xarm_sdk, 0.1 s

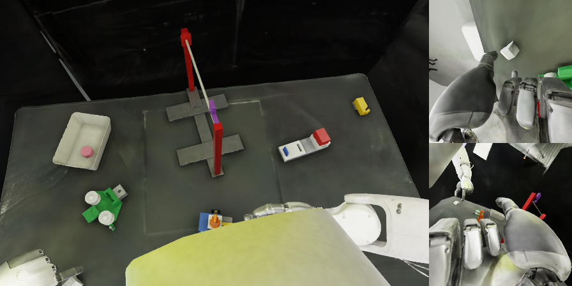R 263 -68 189, 5 90 44, 12 -44 89, 27, tips -50 -77 198, -45 -112 197, -27 -77 97, -7 -79 92, 11 -86 82. L 209 393 62, -2 0 -100, 65 -76 -1, 58, tips -55 60 198, -54 129 198, -27 78 98, -5 80 93, 13 86 84. Camera 171 32 800, 41 -7 -91, -17 -99 0
right.set_servo_cartesian([263.4, -68.4, 189.1, 63.9, -7.4, -179.5])
right.set_gripper_position(243)
right.move_thumb(-49.6, -77.3, 198.1)
right.move_index(-45.4, -111.5, 197.3)
right.move_middle(-27.2, -76.9, 96.7)
right.move_ring(-7.4, -79.1, 91.7)
right.move_little(11.3, -86.3, 81.5)
left.set_servo_cartesian([208.6, 393.2, 62.0, -179.3, 0.6, 40.9])
left.set_gripper_position(508)
left.move_thumb(-55.2, 60.0, 197.8)
left.move_index(-54.5, 128.7, 198.0)
left.move_middle(-26.6, 77.9, 98.5)
left.move_ring(-5.5, 79.6, 93.5)
left.move_little(12.5, 85.5, 84.1)

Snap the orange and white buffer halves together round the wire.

right.set_servo_cartesian([266.5, -91.2, 175.1, 61.9, -21.6, -187.5])
right.set_gripper_position(264)
right.move_thumb(-49.6, -77.4, 198.0)
right.move_ring(-7.5, -79.2, 91.5)
left.set_gripper_position(528)
left.move_thumb(-55.1, 60.3, 197.8)
left.move_index(-54.3, 128.2, 198.0)
left.move_ring(-5.4, 79.5, 93.6)
